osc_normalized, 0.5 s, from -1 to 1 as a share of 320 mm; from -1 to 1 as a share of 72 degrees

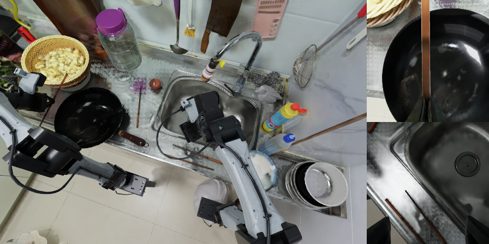R 265 -2 223, 25 39 -88, 76 -64 -7, 68. L 194 550 235, 49 6 -87, 13 -99 1, 6. Camera 48 -38 819, 35 11 -93, 30 -95 0

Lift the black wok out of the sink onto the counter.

[-0.001, 0.002, 0.001, 0.004, 0.001, 0.000, -0.40, 0.000, 0.000, 0.000, 0.000, 0.000, 0.000, 1.00]
